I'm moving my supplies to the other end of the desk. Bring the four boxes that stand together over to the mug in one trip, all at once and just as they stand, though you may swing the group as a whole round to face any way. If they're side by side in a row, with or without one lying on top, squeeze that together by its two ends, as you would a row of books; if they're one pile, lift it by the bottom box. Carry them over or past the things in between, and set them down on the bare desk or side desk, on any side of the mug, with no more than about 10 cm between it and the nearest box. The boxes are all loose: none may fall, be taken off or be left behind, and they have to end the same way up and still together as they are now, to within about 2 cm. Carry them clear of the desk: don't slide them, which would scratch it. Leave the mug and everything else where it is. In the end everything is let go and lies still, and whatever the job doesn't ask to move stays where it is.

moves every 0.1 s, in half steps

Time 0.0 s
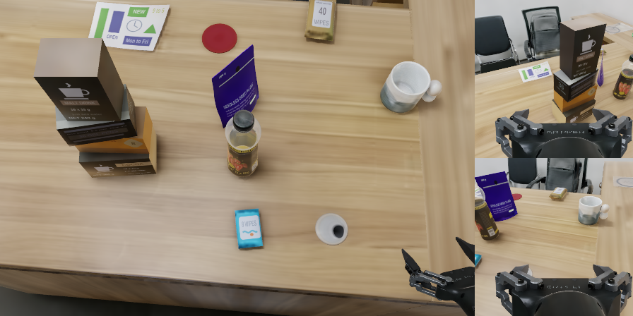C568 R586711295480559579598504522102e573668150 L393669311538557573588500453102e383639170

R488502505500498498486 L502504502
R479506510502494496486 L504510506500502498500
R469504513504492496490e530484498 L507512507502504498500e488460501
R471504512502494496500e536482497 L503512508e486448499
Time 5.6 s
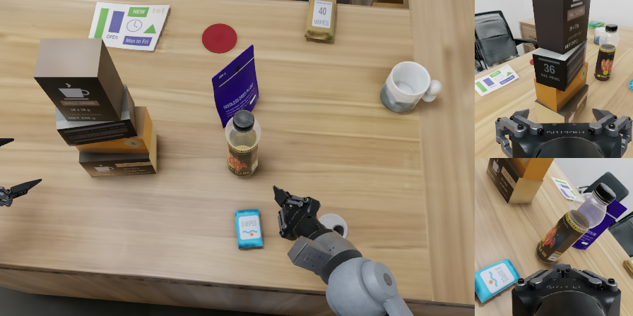C568 R517724325463555575553447566000e592694193 L402705332567551555562503422102e361629208

R469506511504492494500 L501518508500506502500
R469508509504492494500e462520507 L501516508
R478504506502494496500e453520494 L500510506500504500500
R478506506500496498500 L500510506500504502500
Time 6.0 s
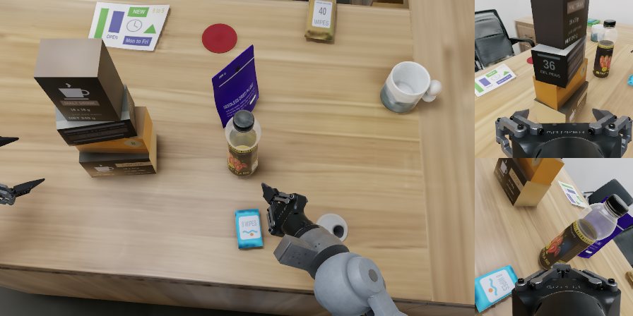C568 R512725326462555574547443567000e587697195 L403707333568551552559504420102e360628213

R479506512504496494500 L501514508500506502500
R471506512504494494500e465518509 L503516508500506502500
R469506511504492494500e456518506 L501516508498506502500
R471506510504494496500 L501516508498506502500
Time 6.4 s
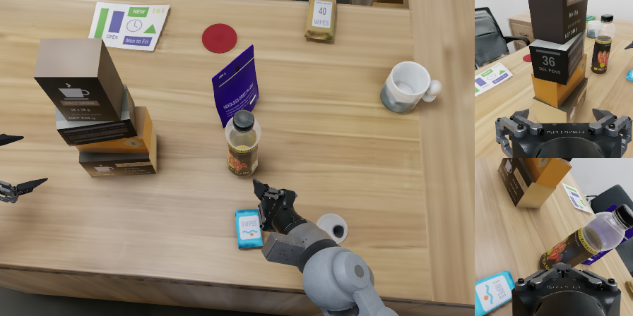C568 R507726329461555574542439567000e582700197 L403710335569553549556504417102e359627218

R473508512504494494500 L501516510500506502500
R469506511502492494500 L501516508500506502500
R475504508502494494500e469512511 L500514506
R475504510504494494500e464512505 L501512508500504502500
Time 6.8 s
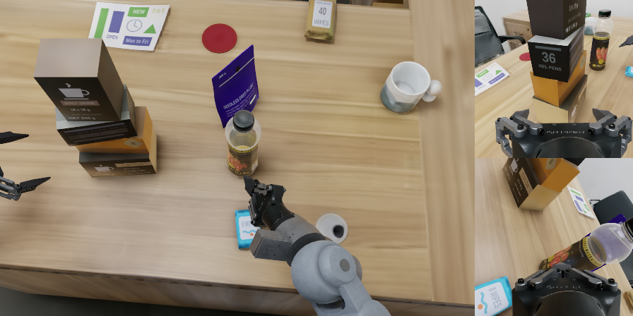C568 R502727331461555574535435567000e578702201 L404713337571554547552505415102e358625224

R471508508502494496500 L501514508498506502500
R471508510502494494500 L501514508498506504500
R469506511504494494500 L498516506498506504500
R469506513504494494500 L500518504498506502500
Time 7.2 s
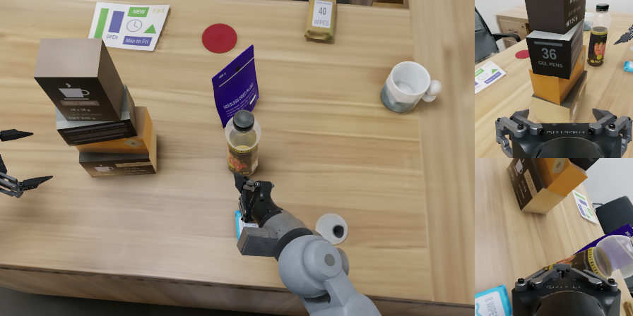C568 R497728333460555573530432567000e575704204 L404716338571555543548506413102e358623230

R469508513504494494500 L500518506500506502500
R469506511504494494500e480508520 L500518506498506504500
R471508508504494494500e479508518 L498518506498504504500
R469508511502494494500 L501514508498506502500
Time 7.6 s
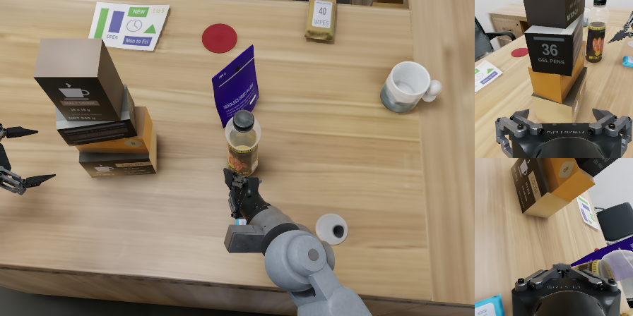C568 R492729336460555573524429566000e572705208 L405718340572557540545506411102e358621237

R471508510502494494500 L500518504498506502500
R469504513504494494500 L500516506498506504500
R469506511504494494500 L498516504498504504500
R469506511504494494500 L500514506498506502500
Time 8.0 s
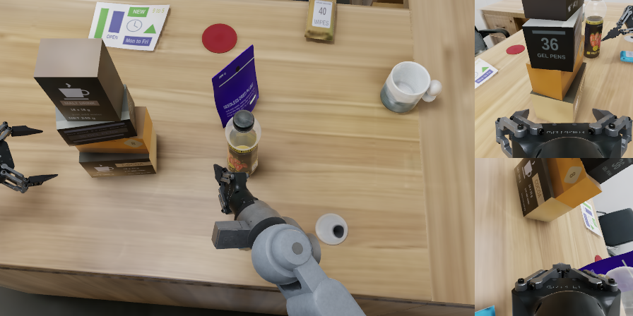C568 R487730338460555573518426565000e570706213 L406721341572559536541506409102e359620243

R469508511502494494500 L500514506498506502500
R469508511502494494500 L498516506498506504500
R471506510504494494500 L498516504498504504500
R480506506502496496500 L500510502
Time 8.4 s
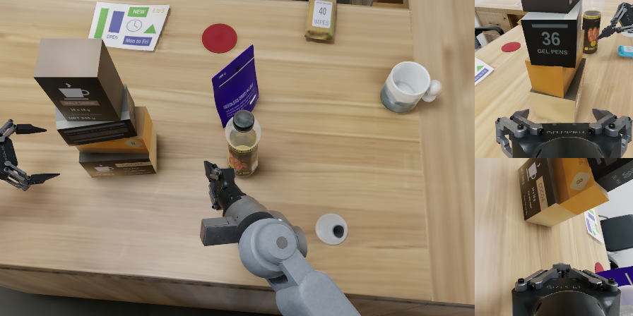C568 R482731340460555573513425564000e568707218 L406724343572561533537506407102e360618249

R480506506502496496500 L500508502500502502500
R479504508 L500510504500504502500
R476504506502496496500 L502510504498504502500
R480506506e498500522 L500510502498504502500
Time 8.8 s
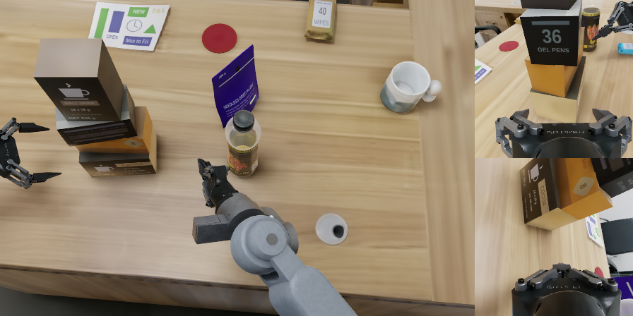C568 R478732342460556573510423564000e566707221 L406725344572561531535507406102e361618253

R482506505500496496500 L500510500
R485504507 L500508502498504502500
R487504507502498496500 L500506502
R484504503 L500504504
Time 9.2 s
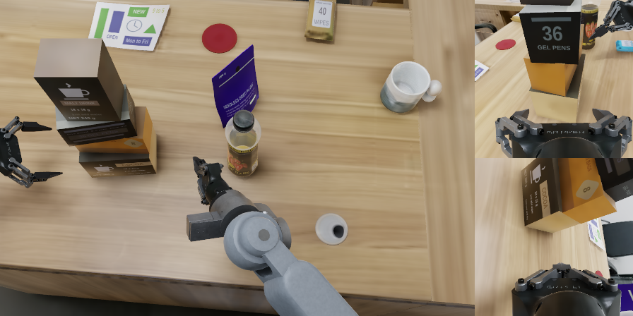C568 R476733343460556573507423563000e566707224 L407726344572563529533506406102e362618255

R486504503502498498500 L498506500500502500500
R488502505 L500506500
R488502505502498498500 L500506500498502502500
R486500503 L500506502
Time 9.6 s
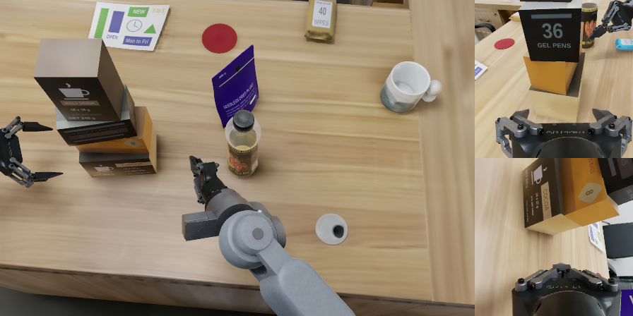C568 R474733344460556573505422563000e565707226 L407727345572563528531506405102e362618257

R486500503502496498500 L500506502
R488502503e501498516 L500506500498502502500
R490502505 L500504500
R490504505500498496500 L500504502500504502500
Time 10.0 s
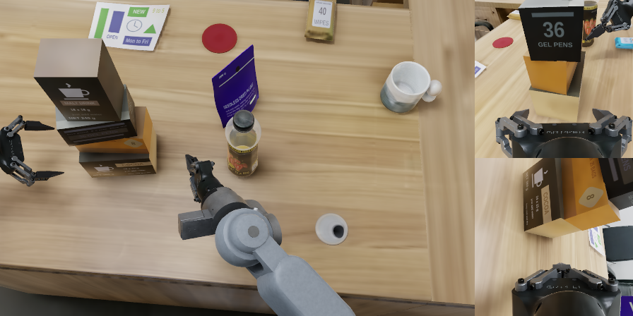C568 R472733345460556572503422562000e564707228 L407728345572564527530506405102e363618259

R490504505 L498506500
R488502503502498498500 L500506500
R490502501 L500504500
R494502500
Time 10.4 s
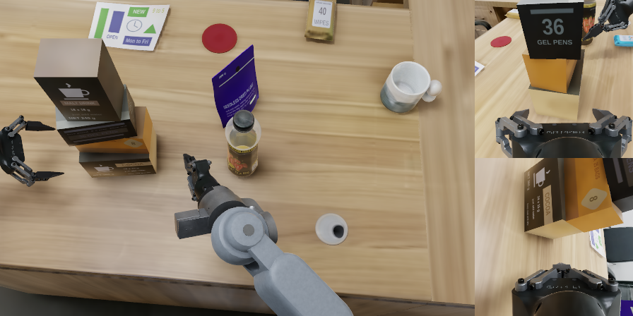C568 R470734345460556572502421562000e564707229 L407729345572564526529506405102e364618260

R496498500
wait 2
R488502505502498498500 L506510505496502502500
R479506510502498496500 L513520509495504506500
R473508512502496496500 L515524511495504506500
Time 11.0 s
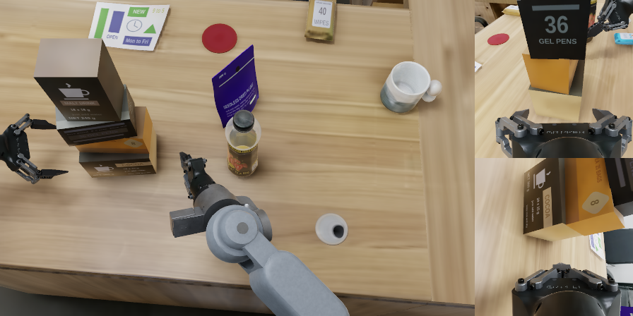C568 R468734347460556573500421561000e562707231 L409731347571566524527505404102e365618264

R473508510502496496500 L513524509495504506500
R477508510502498496500 L511522509495504506500
R477506510502498496500 L511520509496502506500
R479506510502498496500e494496525 L509518507496502506500
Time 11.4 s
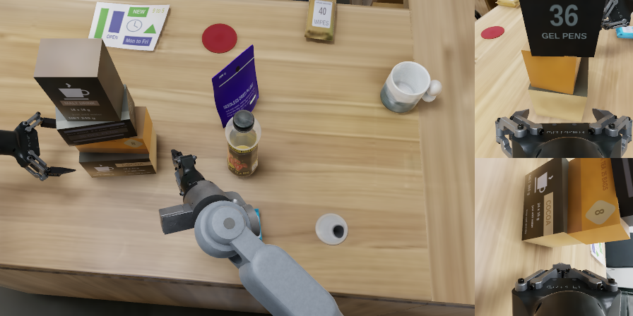C568 R463736349460556573496420560000e559706235 L412735349569570520525503403102e368618269

R483506507502498496500e498496524 L508518503496502504500
R485504507 L508516505496502504500
R485504507502498498500 L504516504496502504500e514494525
R490502505 L504508504e512492521
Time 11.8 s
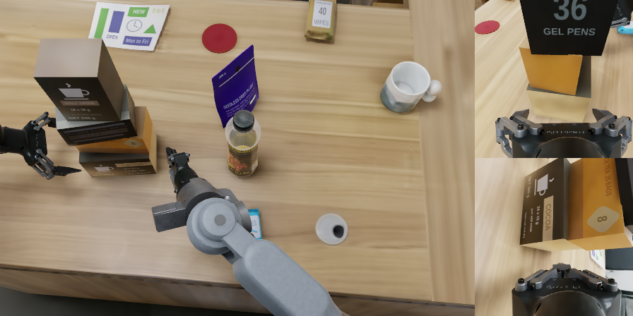C568 R460737350461556573494419559000e558706238 L414738350567572517523502403102e370618274

R492506503 L500506502
R490506505500498498500 L500508502498500502500
R489506507 L504508502
R491504507 L504508500498502502500
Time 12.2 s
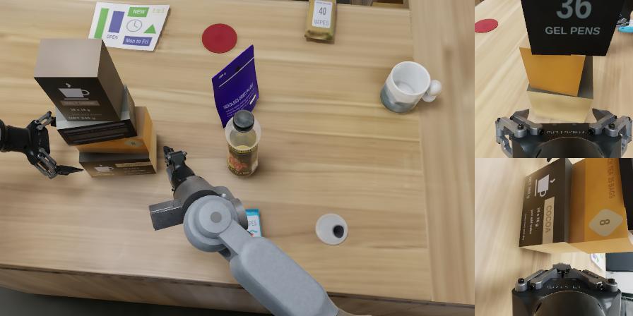C568 R459737351461557572493420559000e557706240 L414739350567573516523501403102e371618276

R492506505 L502508500
R492504505e503496516 L504508500498500504500
R492504505502498498500e503496518 L504508500
R495506506 L506506498498502502500e511494517
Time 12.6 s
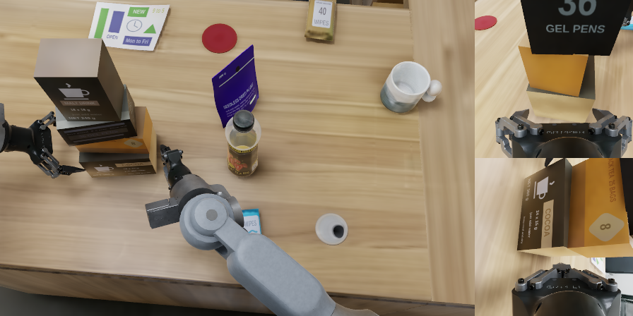C568 R457738352460556572492419558000e556705242 L415740351565574516522501403102e372618277

R496510506 L504508498e514494519
R492506505 L502508502
R490502505 L502506502498502502500
R490504505 L504506500
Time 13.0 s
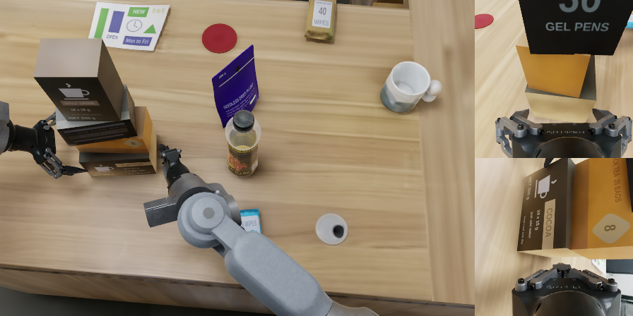C568 R456739353461556573491419558000e555705243 L416742351565575514521501402102e374617280

R492506505 L502508500
R494504502e503496512 L500506498
Re505496512
hold
